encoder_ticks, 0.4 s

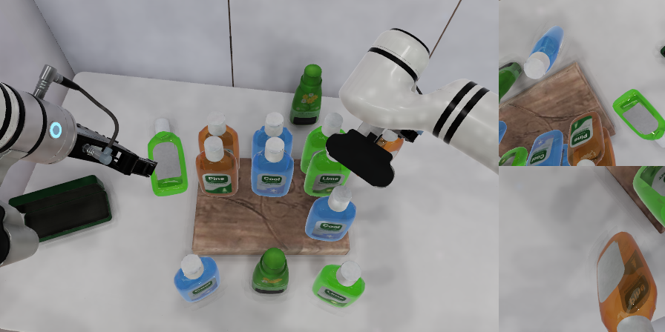R joints 80 102 -130 -45 -137 -84 89, 515 -182 164, 39 -33 -86, 64 77 0, 30. L joints -40 -40 106 116 86 71 -30, 353 218 317, 37 -21 -91, 47 88 -2, 56. Camera 102 55 764, 48 2 -88, 4 -100 0
2958,3207,569,1534,485,1097,3066,30,1595,1589,3258,3372,3025,2859,1701,56

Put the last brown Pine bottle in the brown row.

2902,3076,591,1260,530,1009,3029,0,1595,1589,3258,3372,3025,2859,1701,56
